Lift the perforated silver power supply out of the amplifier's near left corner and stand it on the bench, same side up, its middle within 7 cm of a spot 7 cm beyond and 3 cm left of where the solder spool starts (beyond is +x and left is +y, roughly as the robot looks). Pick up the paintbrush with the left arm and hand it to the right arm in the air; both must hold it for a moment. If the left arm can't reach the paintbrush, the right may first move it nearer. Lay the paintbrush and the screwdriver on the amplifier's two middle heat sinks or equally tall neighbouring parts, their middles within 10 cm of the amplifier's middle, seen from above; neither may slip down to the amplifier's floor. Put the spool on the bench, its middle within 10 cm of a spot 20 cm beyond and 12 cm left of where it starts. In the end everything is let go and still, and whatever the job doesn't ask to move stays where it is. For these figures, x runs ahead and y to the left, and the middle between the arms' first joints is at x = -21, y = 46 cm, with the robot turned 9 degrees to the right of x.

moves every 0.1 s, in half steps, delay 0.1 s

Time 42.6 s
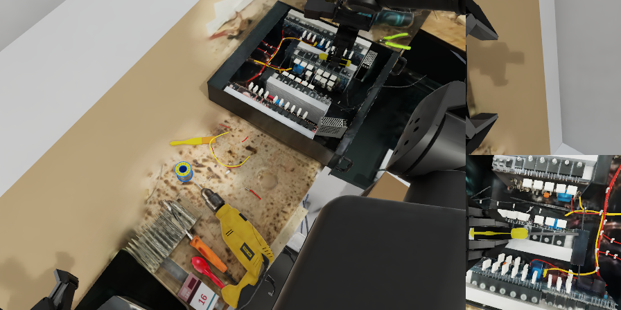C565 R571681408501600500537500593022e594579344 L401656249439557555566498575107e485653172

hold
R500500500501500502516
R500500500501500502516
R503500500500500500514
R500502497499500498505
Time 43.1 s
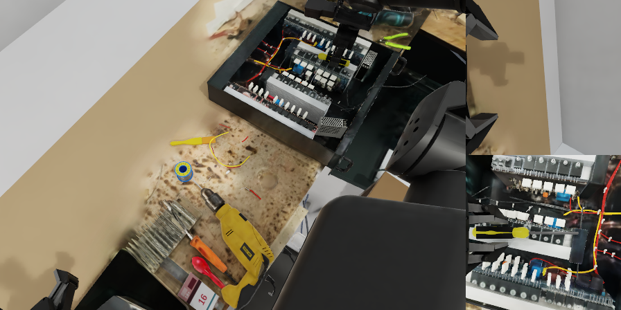C565 R571681409500600500538500593034e594579344 L401656249439557555566498575107e485653172

hold
hold
hold
hold
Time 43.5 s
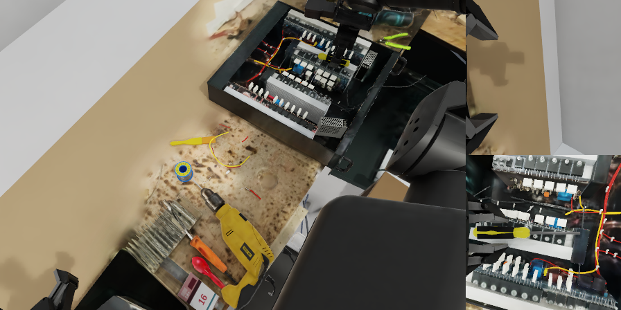C565 R571681409501600500538500593036e594578344 L401656249439557555566498575107e485653172

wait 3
R500476500
R500452500
R502436483502496499500
R497440458500494500500
R499468419500488497500
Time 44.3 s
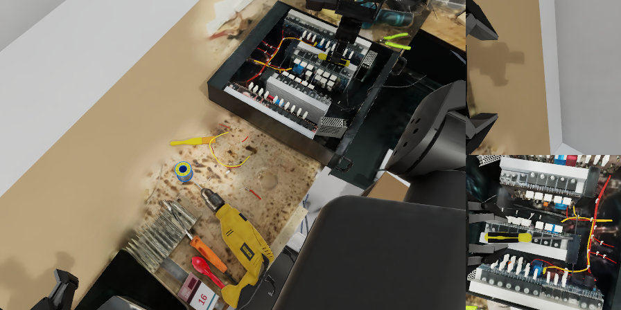C565 R570672405499600500537501593036e595568343 L401656249439557555566498575107e485653172

R494496387502484499500
R494510364497484500500
R493508367497484500500
R490508372499484498500
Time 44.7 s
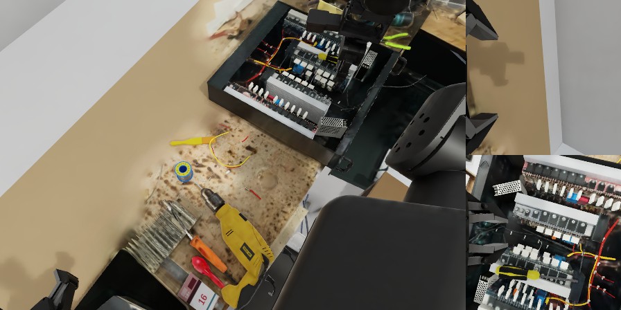C565 R567670384499600501527499596036e598553337 L401656249439557555566498575107e485653172

R489508378499486498500
R491514399497488500500
R495520420498488501500
R499526454498492501500
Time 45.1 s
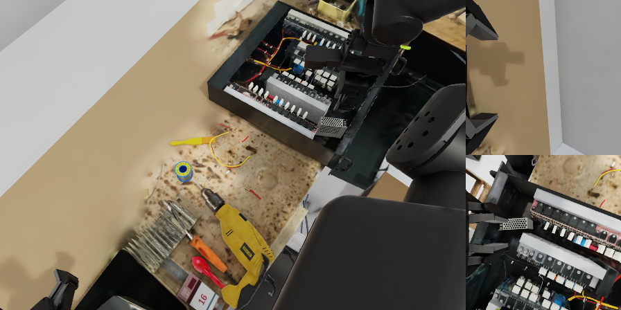C565 R565673362499600501517500599036e600547333 L401656249439557555566498575107e485653172

R502526480
R502518496
R504508499
R506502501
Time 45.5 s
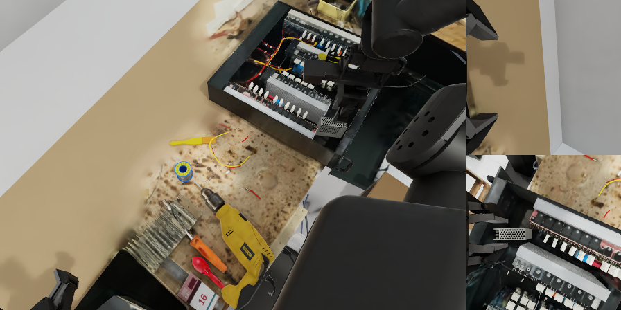C565 R564676358499600500514501599036e600548334 L401656249439557555566498575107e485653172

R504502499
R504500499
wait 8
R501516502502498499500
R504532502
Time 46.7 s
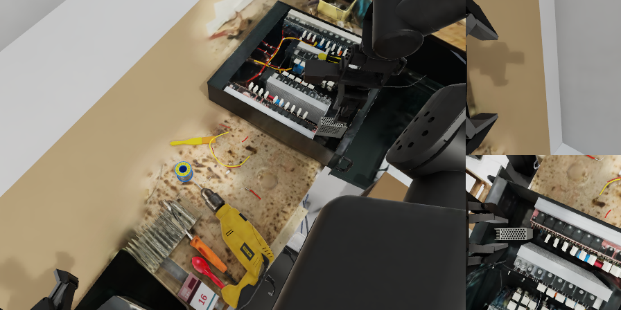C565 R565677358499600500514500599036e600549334 L401656249439557555566498575107e485653172

R504542499
R504542502499500498500
R501540502
R500538500
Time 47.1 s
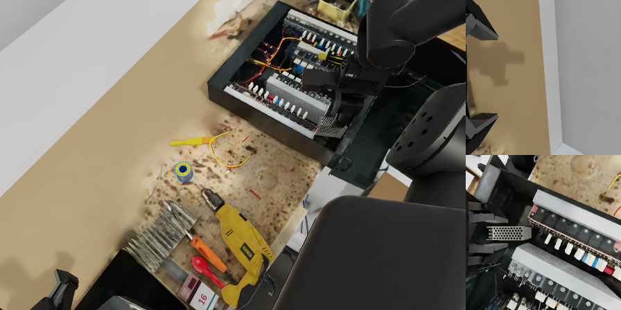C565 R566684358500600500514500599036e600555337 L401656249439557555566498575107e485653172

R500532500
R502526499
R501514502500500500464
R500504500500500500464
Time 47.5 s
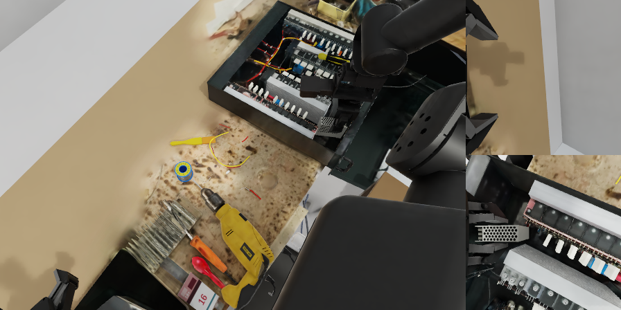C565 R566690358500600500514500599031e599560339 L401656249439557555566498575107e485653172

R498500501500498500475
R498500501500498500475
R498500501500500500475
hold
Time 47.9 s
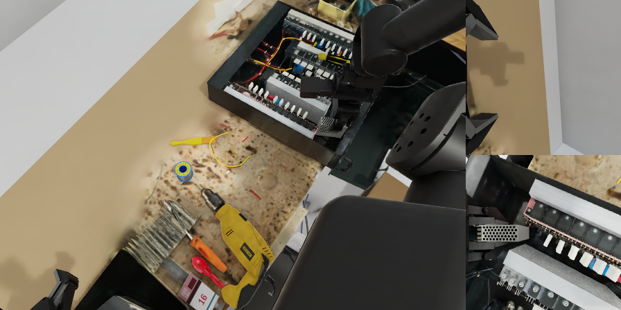C565 R566690358500600500513500599026e599559339 L401656249439557555566498575107e485653172

R498482501
R498466501
R497450505
R495446504
R495444504
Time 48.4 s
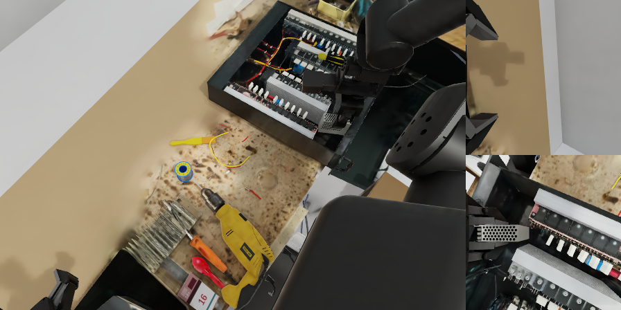C565 R566684358501600499514501599026e599554337 L401656249439557555566498575107e485653172

R495446504
R495446504
R495446504
R495444504
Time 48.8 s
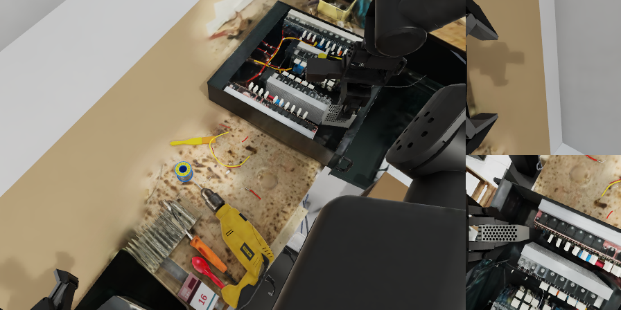C565 R566674358501600499514501599026e600546333 L401656249439557555566498575107e485653172

R497444505
R488446502
R482450497
R452466482501496502490
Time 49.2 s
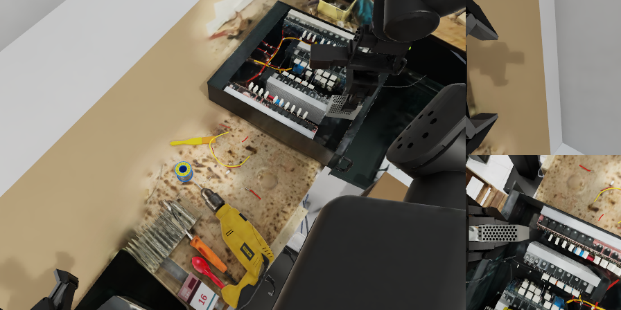C565 R565663357501600499514501599026e600538328 L401656249439557555566498575107e485653172

R427482469503494500490
R397500455501490502490
R385510446498490501490
R377514442498490501490
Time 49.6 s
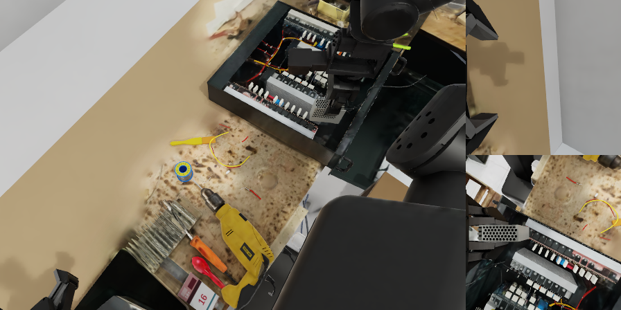C565 R551660350501600501511499599026e596541331 L401656249439557555566498575107e485653172

R378514444500490503490
R381514444498490504490e436582564
R426510465497494503490e450542537
R427512464498494501490
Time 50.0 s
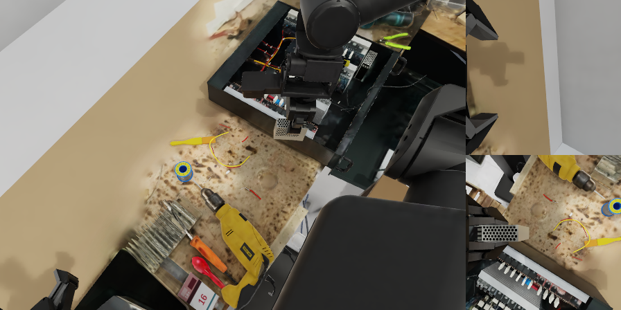C565 R528662339500600500506500600026e586555344 L401656249439557555566498575107e485653172

R406514453500494500490
R387518442500490500490
R402522448500490497490
R411524453500490497490
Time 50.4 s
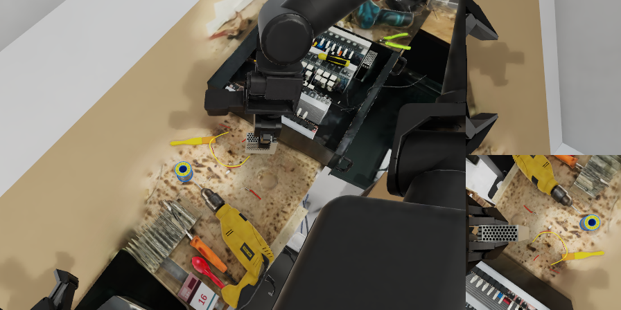C565 R509665330500600500502500600026e564553347 L401656249439557555566498575107e485653172

R431544465500494500490
R449562474
R479580486
R491586495
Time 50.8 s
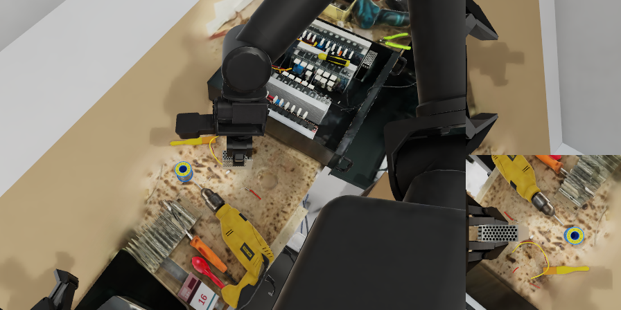C565 R497675324499600500499500600026e544555347 L401656249439557555566498575107e485653172

R503578497
R503564497
R499544498
R499530498
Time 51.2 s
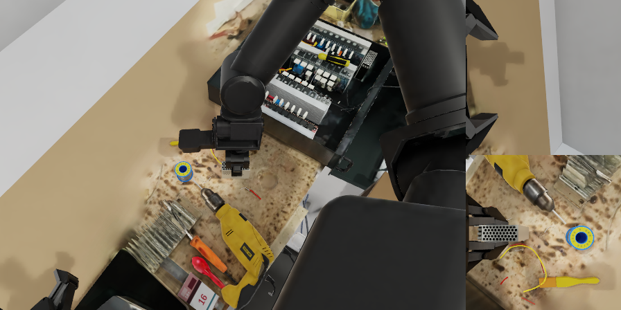C565 R497689324500600500499500600026e537563347 L401656249439557555566498575107e485653172

R497514500
R497504500
R496498501
R496498501
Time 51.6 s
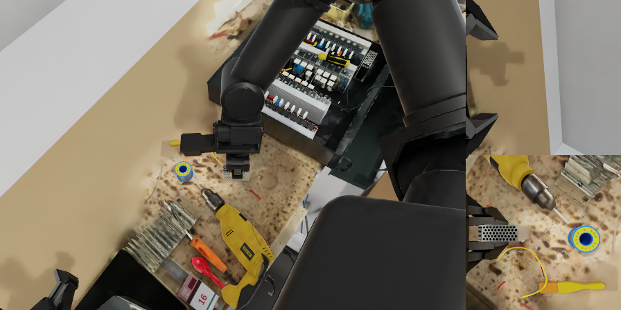C565 R497692323500600500499500600026e535566347 L401656249439557555566498575107e485653172

R496498501
R496498501
R496498501
R496498501
R496498501
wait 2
R500500500500498500520
R500498500500498500520
R500498500502500499517
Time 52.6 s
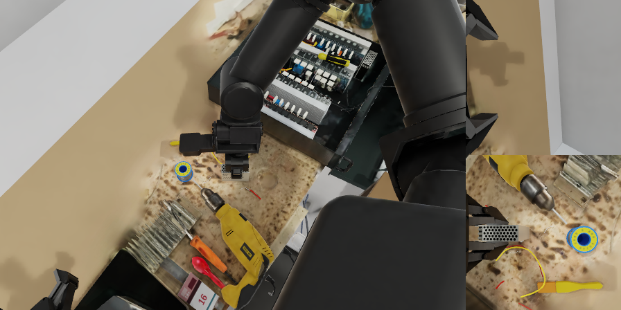C565 R496691323500600500498500600033e535566347 L401656249439557555566498575107e485653172

R500500500500500500506
hold
hold
hold
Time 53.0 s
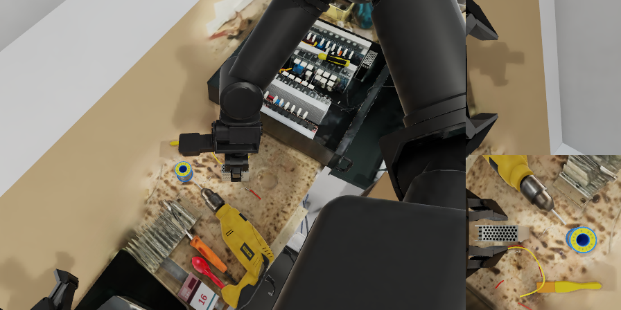C565 R496691323500600500498500600045e535565347 L401656249439557555566498575107e485653172

hold
R501476502
R501450502
R479446519
R460456537501498504500
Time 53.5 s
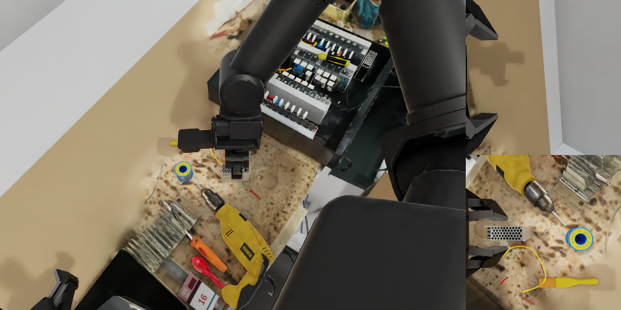C565 R496687323500600500498500600045e537562347 L401656249439557555566498575107e485653172

R429486568502496509500
R409510588502494509500
R407524592502494506500
R412528589501494507500
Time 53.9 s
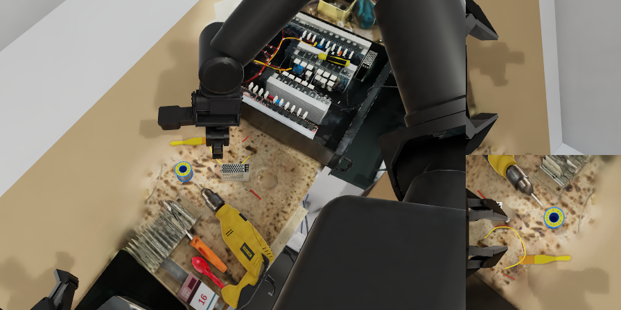C565 R481684338495600499494501600045e532561345 L401656249439557555566498575107e485653172

R430536572501494507500e460550491
R447542555502496506500e468554492
R475542523
R489538506500498503500
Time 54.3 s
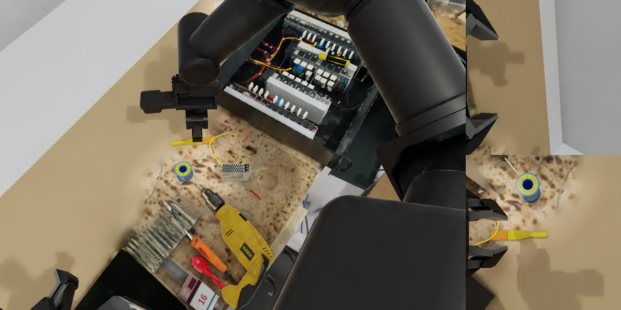C565 R468690351491600500491499600045e524569343 L401656249439557555566498575107e485653172

R499524498
R502510499
hold
hold
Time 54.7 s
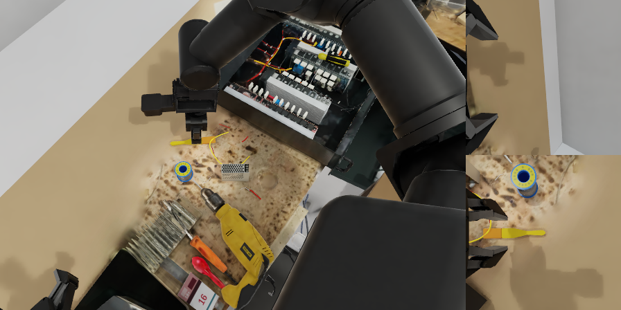C565 R468694352490599499490500599045e523573342 L401656249439557555566498575107e485653172

hold
R499514498
R499526498
R502536499499498498500
R502538499
R502532499
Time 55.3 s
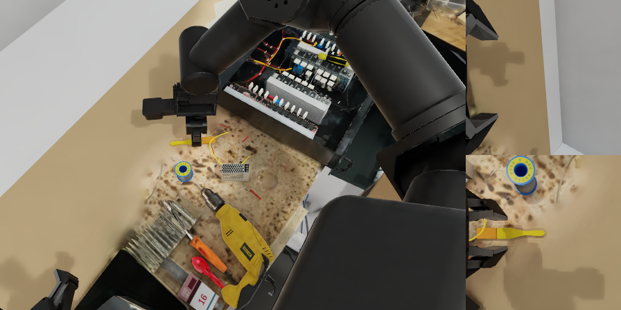C565 R467699352490599499489500599045e521576342 L401656249439557555566498575107e485653172

R503526497
R502512499500500500460
R502504499500500500460
R500500500500500500466
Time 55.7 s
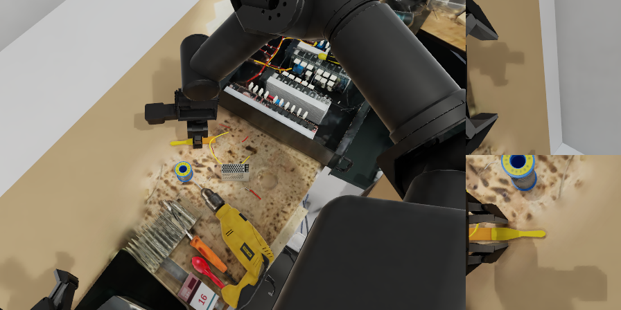C565 R467703351490599499489500599028e520579341 L401656249439557555566498575107e485653172

R500500500500500500479
R500500500500500500479
R500500500500500500479
R476498499
R452494495
R441484491500474500490
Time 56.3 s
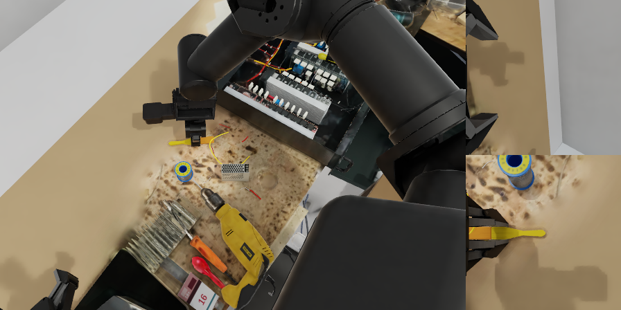C565 R465703351490599499489500599022e518580340 L401656249439557555566498575107e485653172

R445478493500452500490
R450476492503444500490
R452476488503442500490
R457484475500442500490
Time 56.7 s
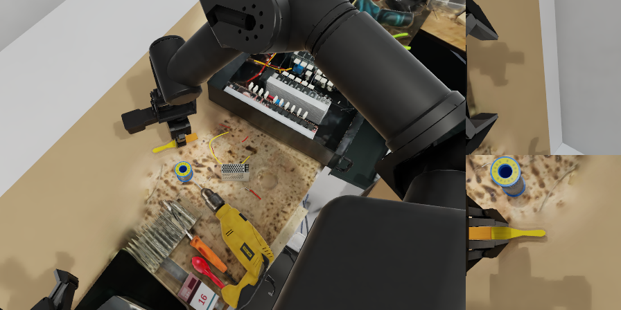C565 R454699348491599495456501590022e511580334 L401656249439557555566498575107e485653172

R461490470501442502490e486506486
R465496466503442500490e488512489
R466500461498444501490
R473510470498452501490
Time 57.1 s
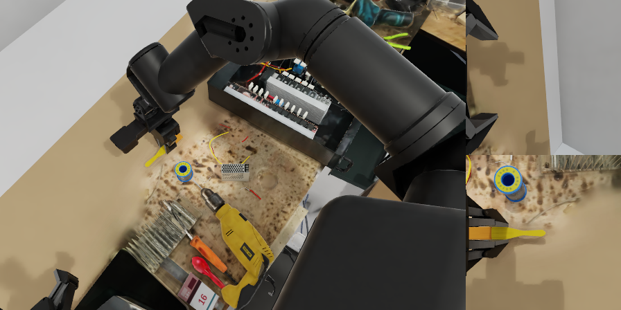C565 R446697342494600492423500563022e507580331 L401656249439557555566498575107e485653172

R483518483500458500490
R495524491502466499490
R499524496502472499490
R501520502502480499490e508534504
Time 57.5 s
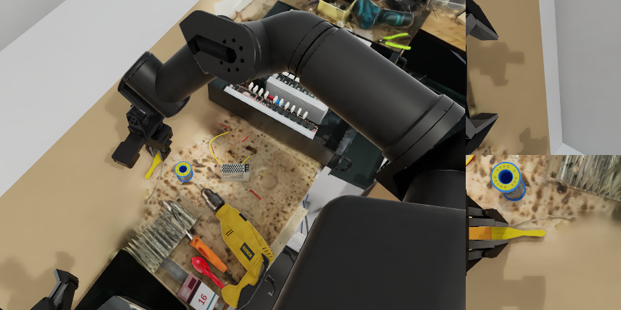C565 R442700338496599491408500538022e505585328 L401656249439557555566498575107e485653172

R501516502500488500490e512530508
R497508497
hold
hold
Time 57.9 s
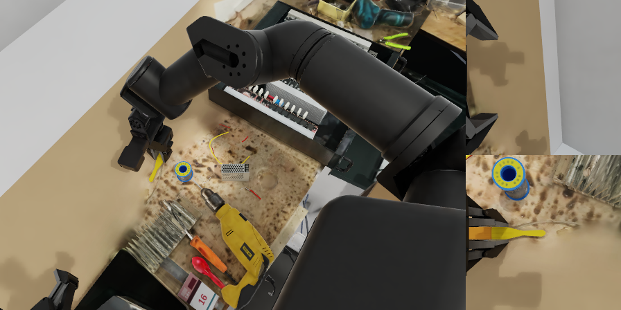C565 R442702338497599491405500531022e506589328 L401656249439557555566498575107e485653172

hold
R500500500500500500524
R500500500500500500524
R500500500500500500521
R500500500500500500507
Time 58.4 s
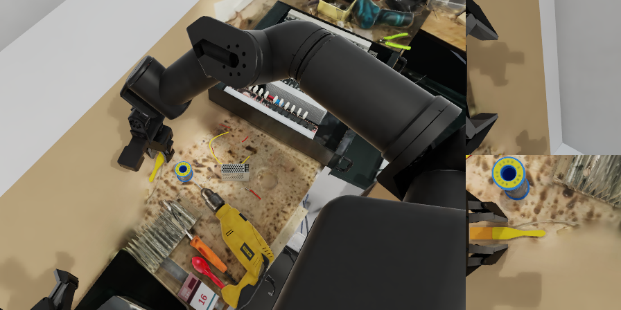C565 R442702338497599491405500531041e506589328 L401656249439557555566498575107e485653172

hold
hold
hold
R500478500 L511504520499508498460
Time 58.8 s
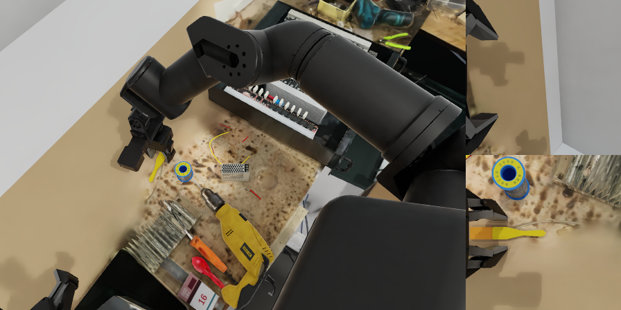C565 R442702338497599491405500531045e506588329 L401656249439557555566498575107e485653172

R500456500 L518508539497514500460
R510414502493502503500 L536516574494526499460
R524390501487504506500 L548522598492536499460
R542380505474510513500 L555524613492542499469e424478502
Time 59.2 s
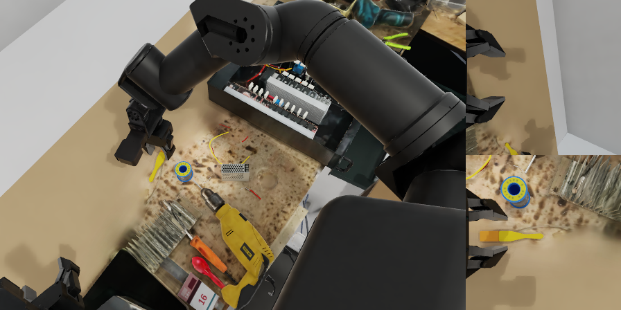C565 R444695337497599488405500531045e508582331 L405658256445559559573499569067e482653172

R554384497464512516500e620436576 L553522614492542499481e418472509
R560394501463512514500e629460568 L549524609490540500494
R553398493464512516500 L555522613492542499500
R542414495471510515500 L555524613492542499500
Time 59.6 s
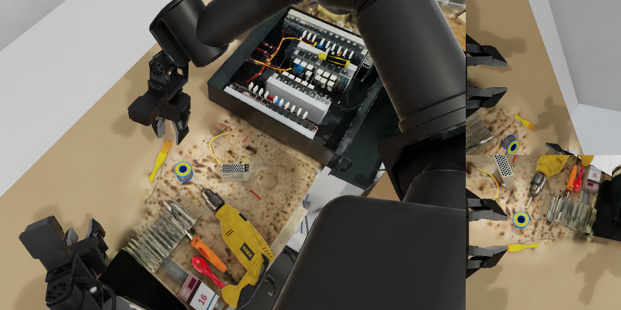C565 R456670337485592464408500539045e531568345 L417663282468564570591501541037e466647177

R536430497476508512500 L552524612490542500500
R526454497485504507500 L553524611490542500500
R518470501491504505500 L555522613491542502500
R509484498 L546530599491538502500
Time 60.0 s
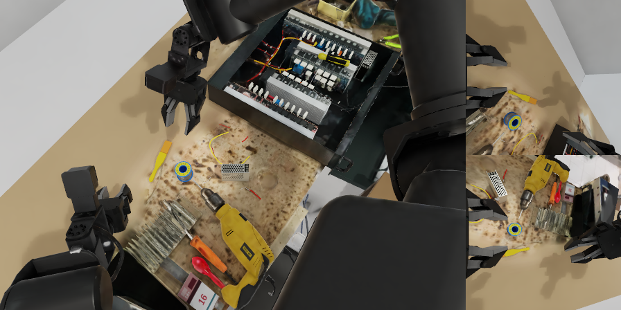C565 R462658337477585452410500543045e546565350 L429668304490568572599501512037e454640189

R503494500 L539538587493536501500
L526564561492536499500
L518582545490536500500e479460550
L506586523491528502500
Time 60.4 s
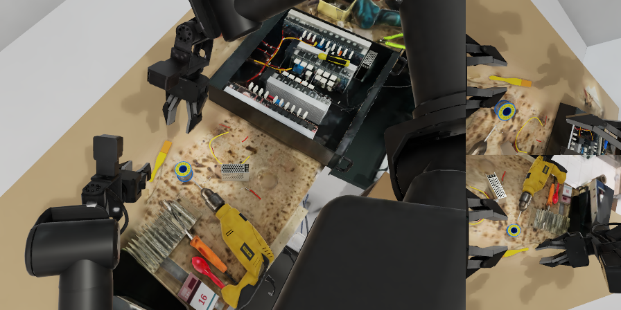C565 R463657337476584451410500544045e548565350 L437678320511571570599500485037e448632202

L503572516493522503500
L503554507493516501500
L503534507497510500500
L498516504
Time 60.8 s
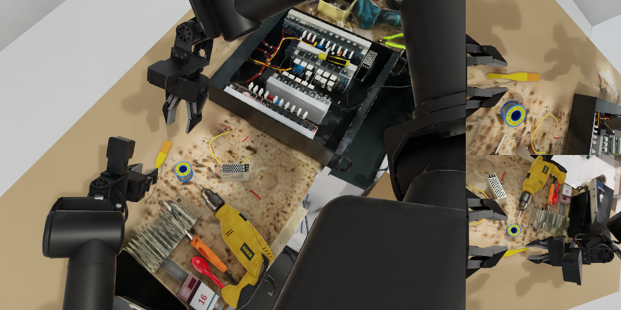C565 R463656337476584451410500544045e548565350 L438691323520574564595500470037e448628209

L500508500
hold
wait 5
L504512505
L505524509
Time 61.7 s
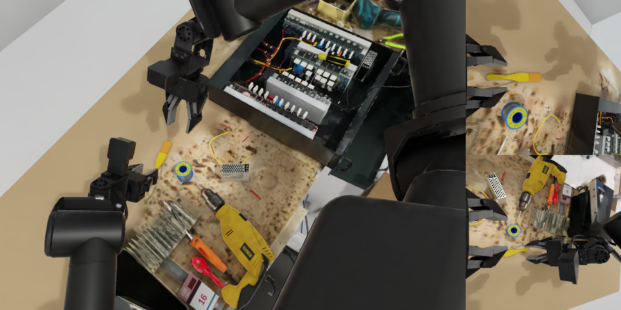C565 R463656337476584451410500544045e548565350 L438692324520574564595500469037e448628211

L507536512
L504540512
L505534509
L504526505
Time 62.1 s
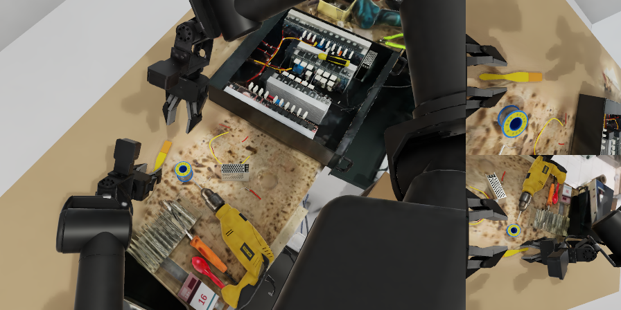C565 R463656337476584451410500544045e548565350 L439699327521574564595500469037e451629215

L503512503497500500464
L501504502497500500464e494490505
L498498501500500500476e491490502
L493500498501500502486
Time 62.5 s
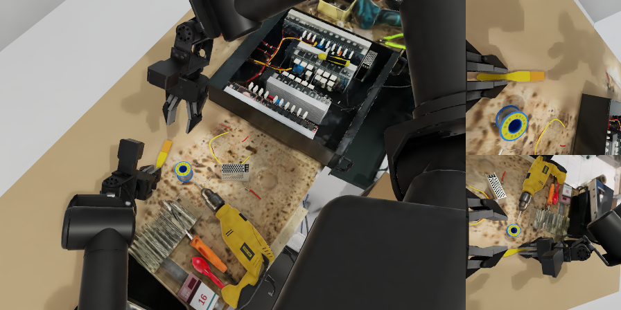C565 R463656337476584451410500544045e548565350 L440701327521574563595499469014e452628217

L492502496501500502486
L496500498500500500486
L497502497
L496502498
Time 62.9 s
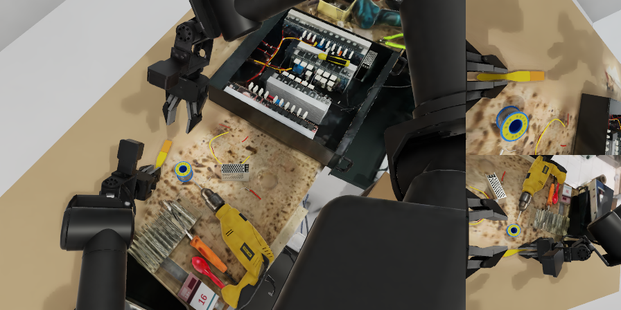C565 R463656337476584451410500544045e548565350 L440701327521574564595500468014e452628217

hold
hold
L499480498
L499460498498502501490
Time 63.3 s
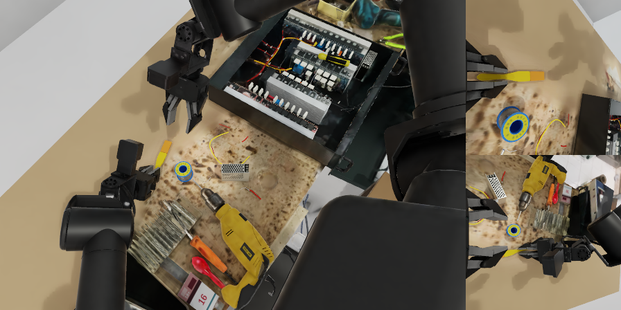C565 R463656337476584451410500544045e548565350 L439701327521574563595499469014e451627217

L497418500501506502490
L502392499501510502490
L514388486504510502490
L530398473504510502490
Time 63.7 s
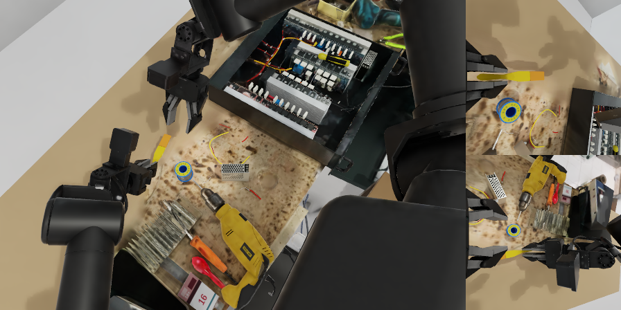C565 R463656337476584451410500544045e548565350 L440688326524575561594499465014e446624213

L538422464501508502490
L539434466501508502490
L535450470501506502490
L526460474501504502490
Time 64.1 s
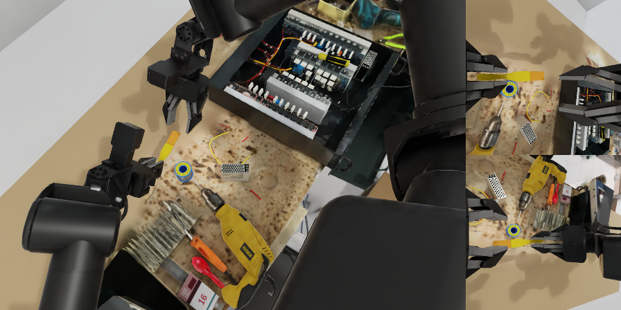C565 R463656337476584451410500544045e548565350 L449671319527575560591500458014e440621205

L519470482
L510480487502502499490
L504490492
L499496496
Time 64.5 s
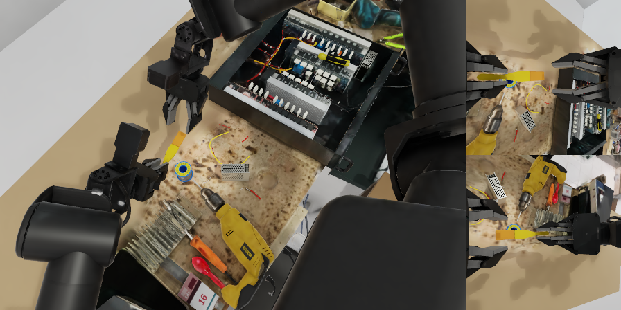C565 R463656337476584451410500544045e548565350 L453666316529575560590500456014e439621202

hold
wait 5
R494516489
R488532479500496500500
R485546471
